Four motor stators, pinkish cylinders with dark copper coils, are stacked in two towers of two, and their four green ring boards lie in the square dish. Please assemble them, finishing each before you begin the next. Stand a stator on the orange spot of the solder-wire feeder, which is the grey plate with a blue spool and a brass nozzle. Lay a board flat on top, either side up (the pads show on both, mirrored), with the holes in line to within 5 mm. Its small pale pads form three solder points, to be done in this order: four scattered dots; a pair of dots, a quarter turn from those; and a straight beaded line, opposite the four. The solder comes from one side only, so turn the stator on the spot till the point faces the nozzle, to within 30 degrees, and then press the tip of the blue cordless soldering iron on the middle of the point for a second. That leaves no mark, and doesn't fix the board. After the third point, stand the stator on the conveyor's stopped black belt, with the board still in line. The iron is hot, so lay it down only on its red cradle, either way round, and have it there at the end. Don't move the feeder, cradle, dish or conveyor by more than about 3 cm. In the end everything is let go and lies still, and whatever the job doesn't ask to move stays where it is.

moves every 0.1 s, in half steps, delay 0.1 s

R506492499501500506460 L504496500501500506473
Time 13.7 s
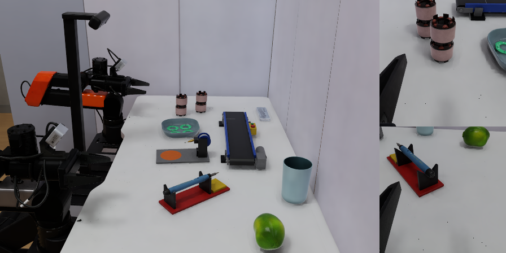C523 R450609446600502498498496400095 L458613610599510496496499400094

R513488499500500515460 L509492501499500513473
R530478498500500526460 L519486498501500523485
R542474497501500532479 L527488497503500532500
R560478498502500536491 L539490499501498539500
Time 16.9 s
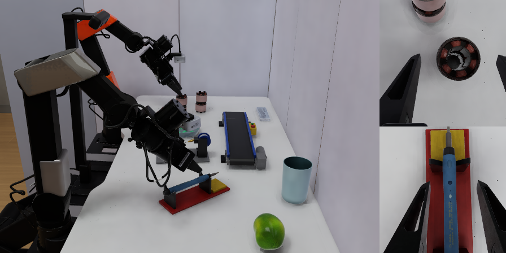C523 R502622467559570540557499418041 L491618613564577502503500400068

R497504503
R497504503
R496504502
R496504502
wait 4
R504518505 L506516499
R508536508 L514532498
R505548507 L510548498
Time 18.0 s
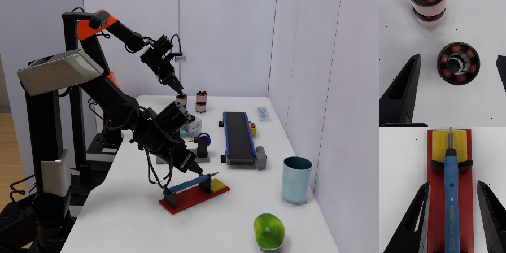C523 R503623468559570541558499419041 L492618613566575502503500400068

R502548504 L504554498
R500538500 L499546498
R497532499 L497538497
R499518498500502500460 L497522497501502502467
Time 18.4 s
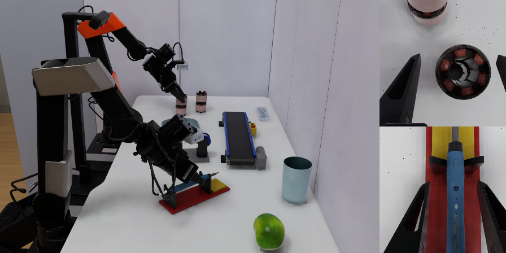C523 R503632469558570541559499419041 L494627613565576502504500400068

R499508498500502500460 L497512497501502502467
R499500498500502500474 L497504499500502500480
R498500501501502502487 L497502499500500500493
R500500500500502500487 L497502499500500500493
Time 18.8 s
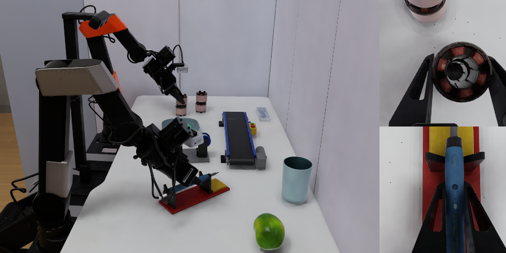C523 R504633468559570541558499419015 L493628613565576502504499400043

R500500500500500500487 L497502499501502502493
R498492501 L497482499
R499484498 L500464500
R500482500 L500460500
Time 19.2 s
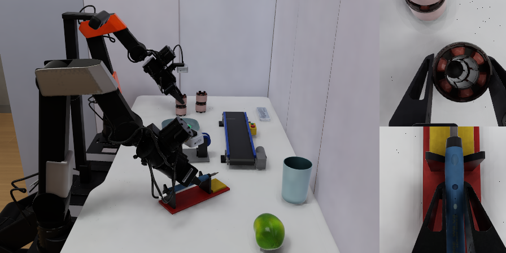C523 R503633468558571541558499419015 L492628613563578502504499400043

R503482501 L507458501501500493490
R504478500 L506472499501500493490
R506474499 L504484500
R506472499 L504490500
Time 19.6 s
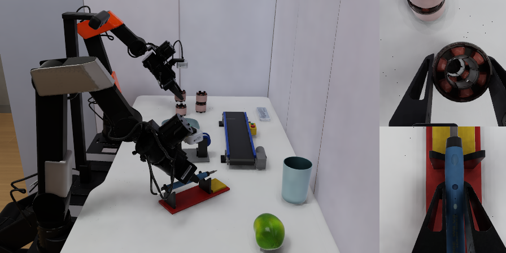C523 R502630468557572540558500419015 L492624613563578502503500400043

R506474499 L504492500
R506476499 L504492500
R506476499 L504490500
R506476499 L504492500
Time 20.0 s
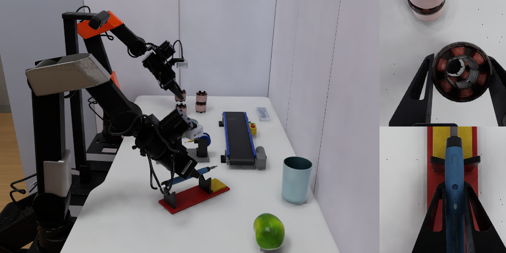C523 R503627468557571540558500419015 L492623613563578502504500400043

R504482500 L503494501
R504488500
R504492500
R504492500
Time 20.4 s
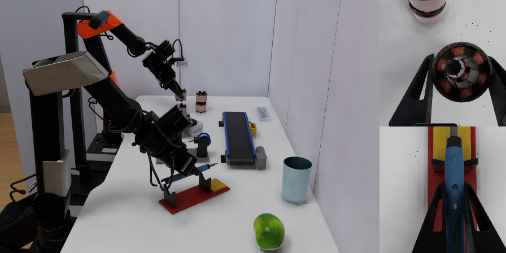C523 R503626468557571540558500419015 L493623613564577502504500400043

R504492500
R502494499
hold
hold
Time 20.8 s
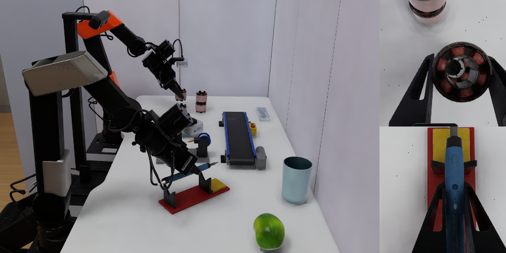C523 R503625468558571540558499419015 L493623613564577502504500400043

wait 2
R497492503503502507490 L500502478500504500490
R491484508505502513490 L497504458500506500490
R489480511507502517490 L493506433498514501490
R486484513509502520490 L490508420498518501490
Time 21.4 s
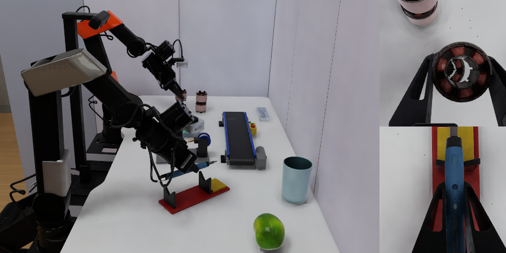C523 R502623469554573542557505418015 L493622609564576501502500400043

R488488512507502521490 L491508423500516500490
R486492513507500521490 L490510421501518502490
R487494514508502523490 L490512420502518504490
R486494513508502525490 L490514415502520504490
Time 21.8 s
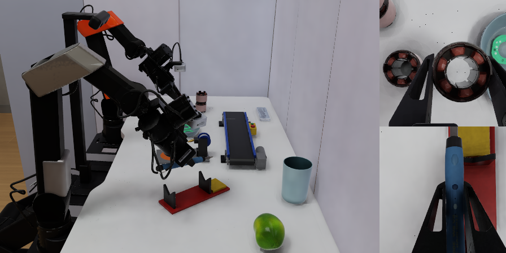C523 R498620472542578546554519418015 L491623594565576495492500400043

R491496510504500516490 L492512440501514502490
R491496508504502516490 L492512440501514502490
R485496511507502521490 L493510433501514502490
R484494513508502525490 L491512417502518504490
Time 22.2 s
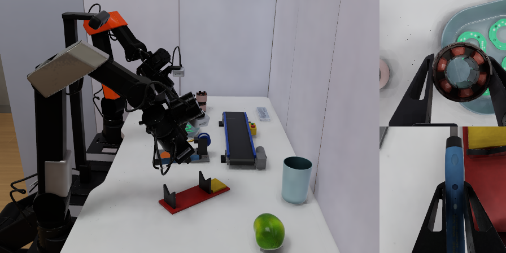C523 R496619474533581549550529419015 L490624582565576489484499401043

R491496510504502516490 L494512444502512504490
R491496510504500516490 L493514442502512504490
R485496511507502521490 L491512434503512501490
R484494513508502525490 L491512417503518501490
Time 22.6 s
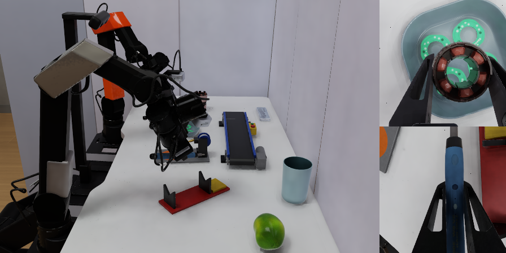C523 R494618475525582552546537419015 L490624572563576485477499403043

R489498509505502517490 L491514443503512503490
R489498511505502517490 L492514445503510503490
R484496513507502521490 L492514436503512501490
R482494514508500525490 L490514420501516502490
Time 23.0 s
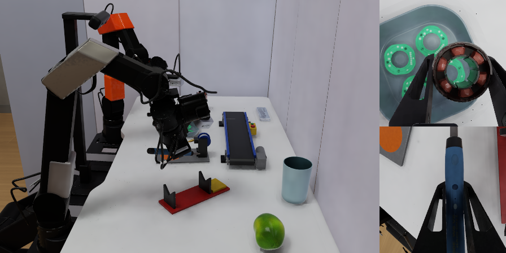C523 R491617478515582555539546421015 L489625560562576480470500405043

R491498508505500517490 L492516445503512503490
R491500508505502517490 L493516447503512503490
R485498511507502521490 L493514438503512501490
R481496512507502525490 L490514421503514501490
